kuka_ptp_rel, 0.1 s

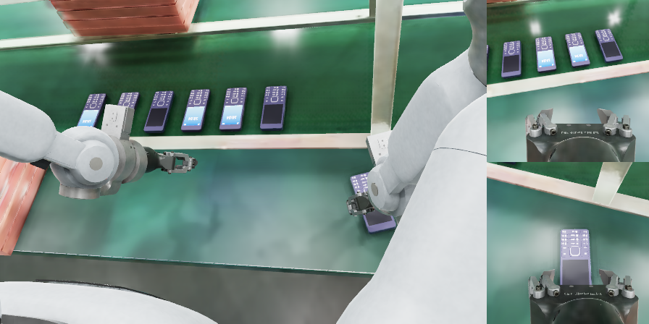R joints -133 -68 37 113 139 13 14, 423 -233 29, 36 11 -93, 29 -96 0, 74. L joints 125 65 -46 -121 -148 -18 -26, 468 160 122, 54 -10 -84, -18 -98 0, 75. Camera -2 -214 863, 51 26 -82, 14 -97 -22

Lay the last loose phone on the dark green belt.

R: PTP_REL {A1 -0.95, A2 -0.28, A3 0.18, A4 -1.04, A5 -0.12, A6 -0.02, A7 -0.33}
R: GRIP(65.0)
L: GRIP(74.9)
